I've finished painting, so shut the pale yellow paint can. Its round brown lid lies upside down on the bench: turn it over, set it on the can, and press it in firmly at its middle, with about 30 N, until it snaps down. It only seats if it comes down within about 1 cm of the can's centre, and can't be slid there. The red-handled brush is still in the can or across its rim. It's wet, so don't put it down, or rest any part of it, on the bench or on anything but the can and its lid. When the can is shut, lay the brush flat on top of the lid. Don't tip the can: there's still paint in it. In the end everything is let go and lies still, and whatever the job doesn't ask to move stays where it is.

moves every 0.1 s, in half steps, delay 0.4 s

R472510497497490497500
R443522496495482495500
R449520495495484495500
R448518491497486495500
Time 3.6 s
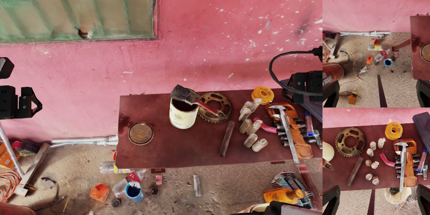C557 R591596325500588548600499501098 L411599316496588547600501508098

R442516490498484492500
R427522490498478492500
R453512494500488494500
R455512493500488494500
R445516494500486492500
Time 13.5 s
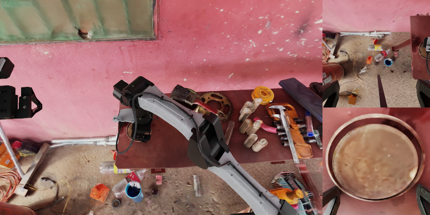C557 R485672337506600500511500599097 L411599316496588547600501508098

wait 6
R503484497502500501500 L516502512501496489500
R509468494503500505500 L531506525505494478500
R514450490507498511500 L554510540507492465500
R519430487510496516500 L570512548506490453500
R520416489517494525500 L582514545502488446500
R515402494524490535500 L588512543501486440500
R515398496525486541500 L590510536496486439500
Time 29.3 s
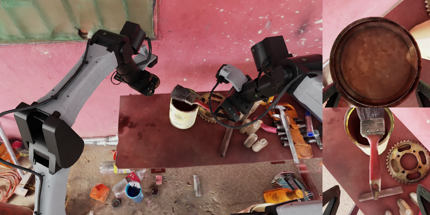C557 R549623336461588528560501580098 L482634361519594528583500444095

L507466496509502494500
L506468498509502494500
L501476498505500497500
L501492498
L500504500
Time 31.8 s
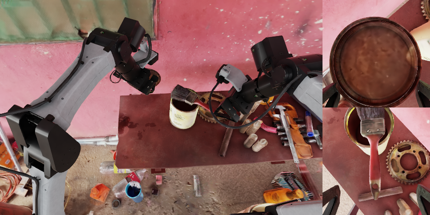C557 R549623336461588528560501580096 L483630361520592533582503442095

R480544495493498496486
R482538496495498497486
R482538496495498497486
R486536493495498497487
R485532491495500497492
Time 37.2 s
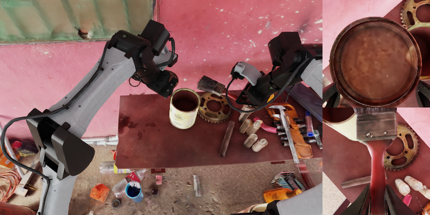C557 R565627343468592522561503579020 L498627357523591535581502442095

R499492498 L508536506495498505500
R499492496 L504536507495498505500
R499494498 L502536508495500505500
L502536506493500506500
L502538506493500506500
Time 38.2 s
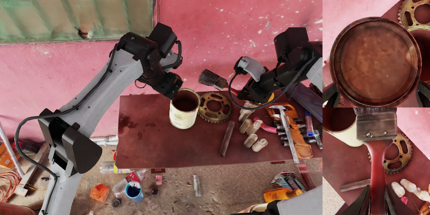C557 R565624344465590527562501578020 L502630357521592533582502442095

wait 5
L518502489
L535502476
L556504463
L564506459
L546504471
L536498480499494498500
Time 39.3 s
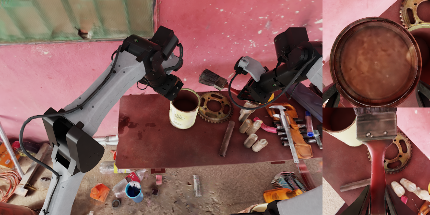C557 R565624344466590527562500578020 L503632356520592532581503442095

L527492485501492498500
L521492486501492498500
L519500485
L516506490
L505508495
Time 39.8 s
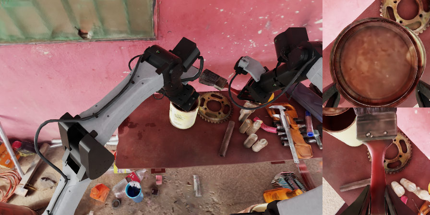C557 R565624344466590527562500578020 L515634349520593531580503440095

L497512495
L493510498
L493504498
L495502495
L494496493
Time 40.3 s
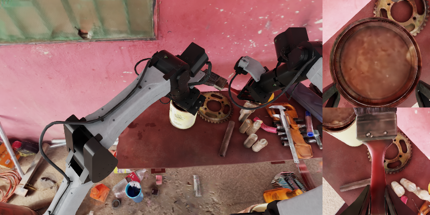C557 R565624344466590527562500578020 L519636346521592532581502441095

L494494491
L494494491
L494494491
L494494491
L494492491
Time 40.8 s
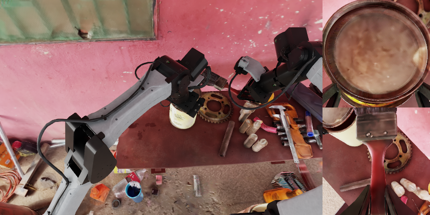C557 R565624344466590527562500578020 L519640347519593533581504442093

L494494491
L494494491
L496492493
L497492497
L498490499
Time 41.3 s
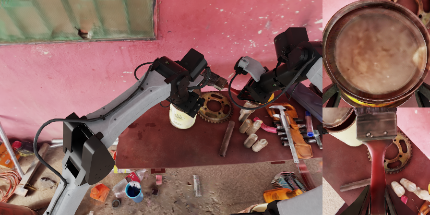C557 R565624344466590527562501578020 L519640347520592533581504442093

L498490499
L500490500
L502490501
L501490502
L501490502
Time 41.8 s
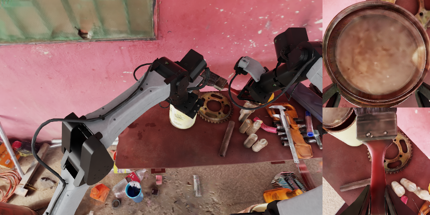C557 R565624344466590527562501578020 L518641346519593532582503442093

L502490501
L502490499
L502490501
L501490502
L501494502
L501494502
L501496502
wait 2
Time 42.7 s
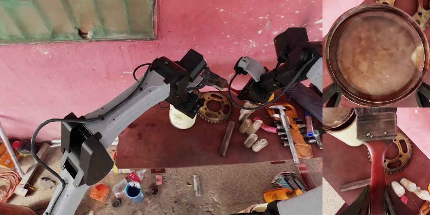C557 R565624344466590527562501578020 L518640346519593532582503442093

hold
L501498502500500500514
L501498502500500500505
hold
hold
hold
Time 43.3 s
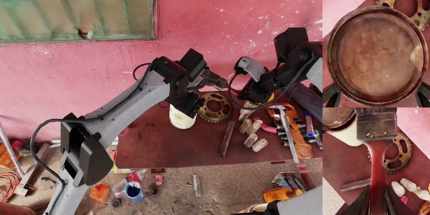C557 R565624344466590527562501578020 L518640346520593532582503442094

hold
L497502495
L494500491
L491488488507500496500
L491478488516500490500
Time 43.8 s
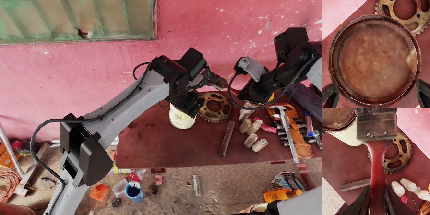C557 R565624344466590527562501578020 L518639346520592532582503442097

L495466495513500493493
L498464501506500498493
L507486511501504502486
L516502521502506501486
L519532524499510504486
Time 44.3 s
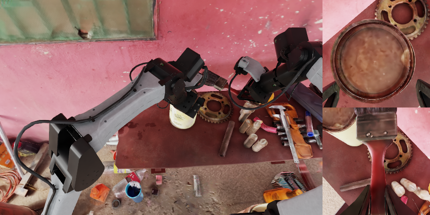C557 R565624344466590527562501578020 L518635346525589537582501442096

L519556524494512510486
L514558515492510510486
L514550515494510508486
L512542515493508506486
L513540519495508505486
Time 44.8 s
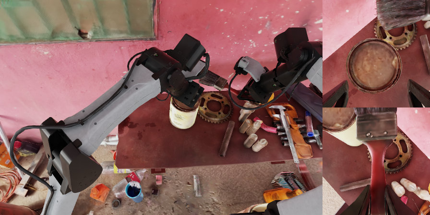C557 R565624344466590527562501578020 L520625347529586542580502440072

L512546522493508506486
L510550522493508506486
L510550524493508506486
L505550517493506506486
L504548514493504506486
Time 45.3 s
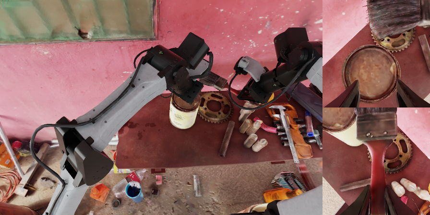C557 R565624344466590527562501578020 L523626349531586540577502436045

L501546510493502506486
L501546510493502506488
L499550511493500506491
L498550509493500506494
L498546507493500506500
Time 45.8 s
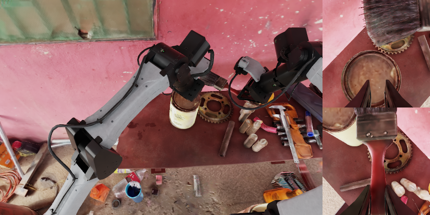C557 R565624344466590527562501578020 L525626351532586539574503433017

L499538502493500506500
L501522502
L500508500
L500492500
L500486500
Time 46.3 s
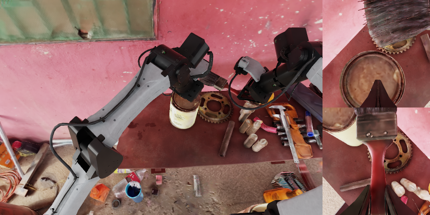C557 R565624344466590527562501578020 L524630352531587537574503433000

L500486500
L500486500
L500486500
L500486500
L500488500
L500490500
L500492500
L500494500
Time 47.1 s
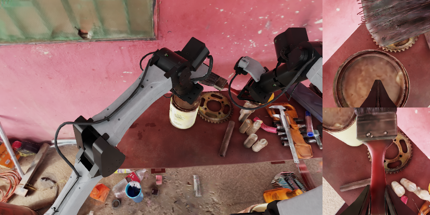C557 R565624344466590527562501578020 L525634352529589536574503433000

hold
L499504498
L498504499
L498504499
hold
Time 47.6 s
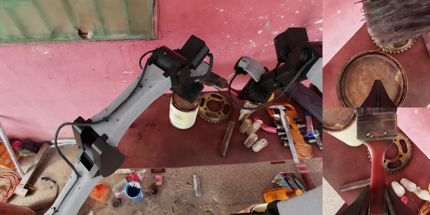C557 R565624344466590527562501578020 L525632352530588537574503433000

L500494500
L500492500
L500490500
L500488500
L500486500
L500486500
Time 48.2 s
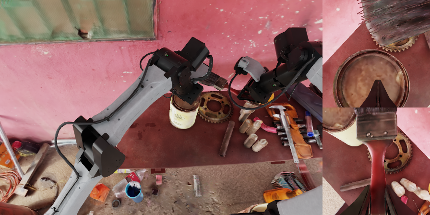C557 R565624344466590527562501578020 L524634352529589535574503433000

L495502503498500501500
L491514504497498503500
L491520506
L495530503
L498534501
L497534497493500506500
L494530493493500506500
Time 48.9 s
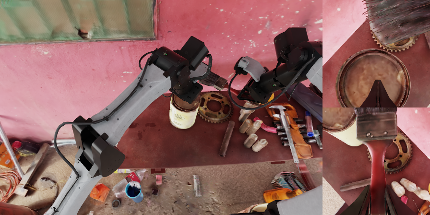C557 R565624344466590527562501578020 L524634353529589536574502433000

L494530493491500506500
L494536493490500509500
L494538493490500509500
L500546500491500506500
L500556500490500509500
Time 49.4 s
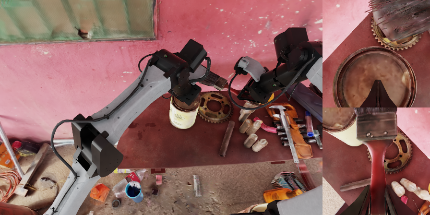C557 R565624344466590527562501578020 L523637353528590534575503433000

L500556500490500509500
L500556500490500509500
L501556502490500509500
L501558502490500509500
L503552503491500506500
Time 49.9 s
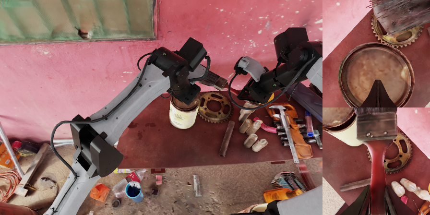C557 R565624344466590527562501578020 L522635351527590533575503433000

L501536502495500503500
L500538500493500506500
L498538499493500506500
L497536497493500506500
L488570487483500515500
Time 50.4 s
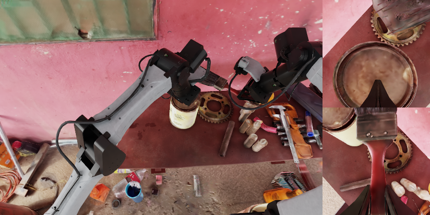C557 R565624344466590527562501578020 L522637352526591532575502433000

L477606477475500523500
L439700433447500549500
L401794391416500576500
L404784395420500573500
L410762400425500567500
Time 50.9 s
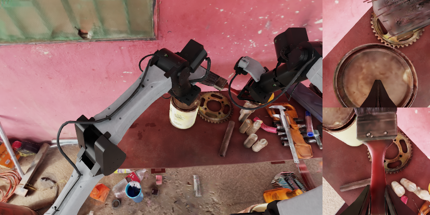C557 R565624344466590527562501578020 L522637352526591532575502433000

L453674448456500538500
L491588488483500515500
L502542501495500503500
L515502517507500494500
L511512510
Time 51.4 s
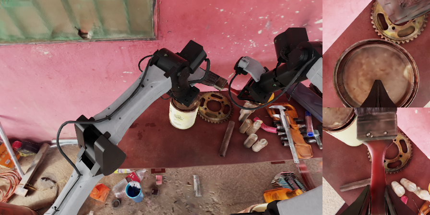C557 R565624344466590527562501578020 L521638351524592530575502433000

L503514503
L497516497
L497516495495500503500
L497516495495500503500
L497514495
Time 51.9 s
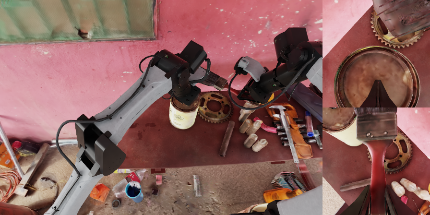C557 R565624344466590527562501578020 L523639352526591532575502433000

L497514495
L497514497
L497514497
L499512498
L499512498
L499496498504500499500
L499482496509500494500
L491464488516500490500
L488442485521500486500
R470504497 L475430476525500483540
R441506495 L467416469526500481540
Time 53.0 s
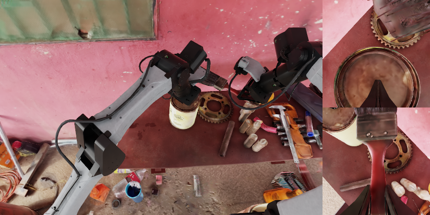C557 R565624344466590527562501578020 L523639352527590533575502433000

R442506492 L471414475523500484540
R437504489 L467408478525500483540
R436504492 L463404479528500480540
R421506490 L454404473528500480529
R444502490498506499490 L464404480526500481514
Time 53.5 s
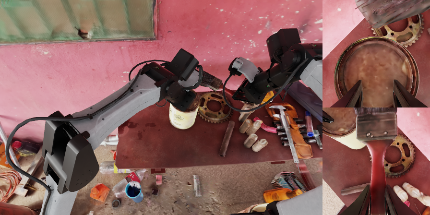C557 R559625344465590526561500579020 L520638349533586540575502434044

R455506493498508499490 L463408477526500481500
R460510498498508499490 L460416473526500481500
R454512498498506499490 L457420468524500481500
R460516496497506497490 L462416475524502481500
R468520498497506497490 L472420478524502481500
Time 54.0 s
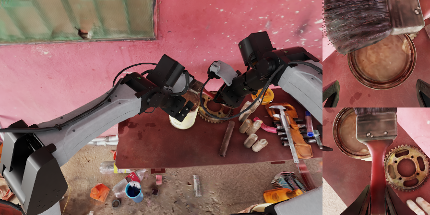C557 R545627343464590526560501580020 L513634345538580547575503434097

R479528499495506497490 L484428486521502484500
R487532499495506495490 L491436490515502488500
R490532501495506495490 L497436497516502490500
R490532501495504495490 L497436497516502490500
R490534503495504495490 L497436497516500490500
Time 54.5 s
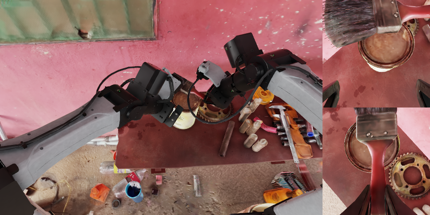C557 R537626342463589528560500580020 L505630340542574552576503435097

R490534501495504495490 L497436497515500488500
R494530500497502495490 L498442499514500490500
R496524501 L498460499509500494500
R499518502 L498482499
R499516502 L501494502
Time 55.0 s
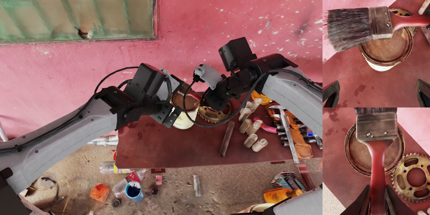C557 R535629342464589528561500579020 L505629339544573553575503434097

R499516502
R499516502
R498514501
R498510501
hold
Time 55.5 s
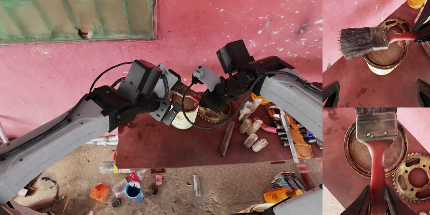C557 R534631342464589527561500579020 L505623339546569556575503434097

hold
hold
hold
hold
hold
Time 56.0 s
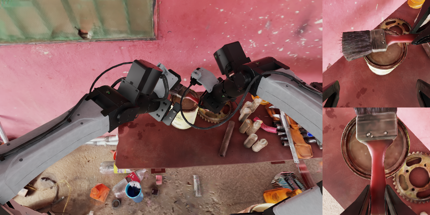C557 R534633342466590527562500579020 L505623339546569556575503434097

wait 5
R500504500
R500508500
R501512498
R501514498
R501514498
R500512500
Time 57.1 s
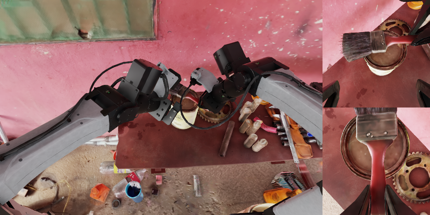C557 R534633342466590527562500579020 L505622339546568556575503434097

R500510500
R500500500
R500500500500500500490
hold
hold
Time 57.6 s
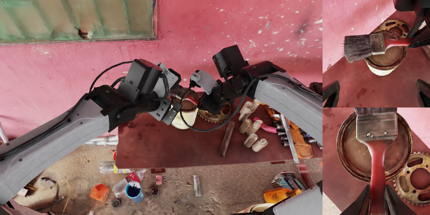C557 R534636342466590527562500579020 L505622339546568556575503434097

R500500500500500500526
R500500500500500500526
R500500500500500500515
hold
hold
hold
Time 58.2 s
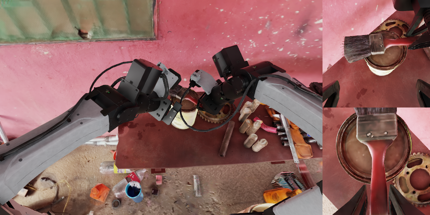C557 R534636342466590528562499579037 L505622339546568556575503434097

R505488497500500500540
R510476491500500500540
R517446487500500500532
R522414488504500501514
R522370496512500505506
R524344498517500508500
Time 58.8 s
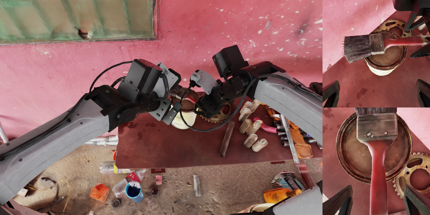C557 R534636342466590527562500579075 L505622339546568556575503434097

R520374505519500508500
R513414509519498508500
R509454504512498505500
R509468502507498504500
R507468502508498506500
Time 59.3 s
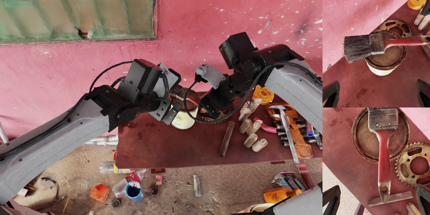C557 R537623337469592522562503578097 L505622339546568556575503434097

R507468502508498506500
R505470503509498504500
R502474499507498504500
R502482499
R502494499
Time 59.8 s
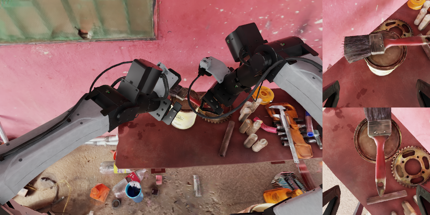C557 R538619338467591524562501578097 L505622339546568556575503434097

hold
hold
hold
hold
hold
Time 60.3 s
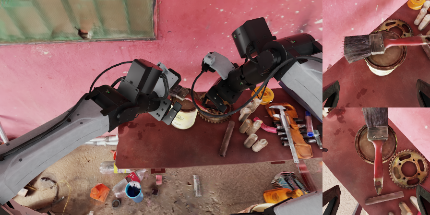C557 R539615338465590528561499579097 L505622339546568556575503434097

hold
hold
hold
hold
hold
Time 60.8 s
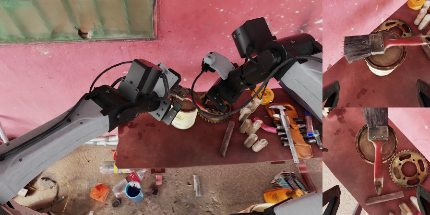C557 R539615338465590528561500579097 L505622339546568556575503434097

hold
hold
hold
hold
hold
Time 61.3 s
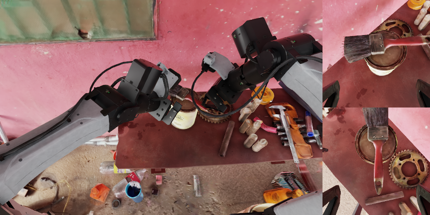C557 R539615338465590528561500579097 L505622339546568556575503434097

hold
hold
hold
hold
hold
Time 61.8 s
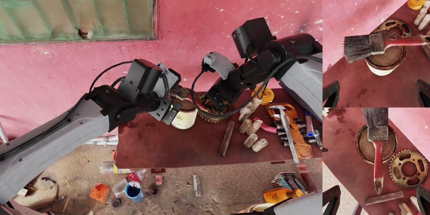C557 R539615338465590528561500579097 L505622339546568556575503434097

done
